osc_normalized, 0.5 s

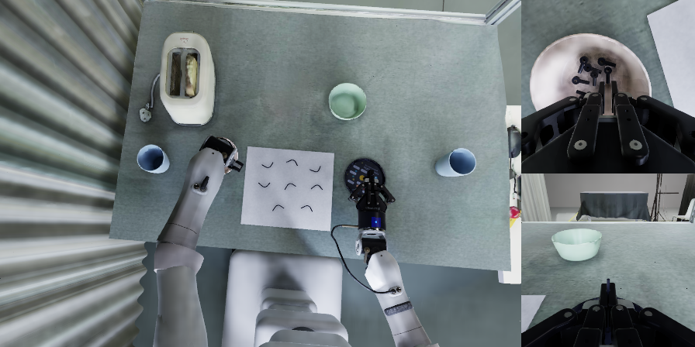R 467 -178 60, 99 -2 -17, -2 -100 0, 4. L 486 256 24, 4 4 -100, -42 -90 -5, 10. Camera 298 130 1049, 15 1 -99, 6 -100 0

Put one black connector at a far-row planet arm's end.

[0.000, 0.000, 0.000, 0.000, 0.000, 0.000, 1.00, 0.003, -0.003, -0.035, 0.000, 0.000, 0.000, 0.81]
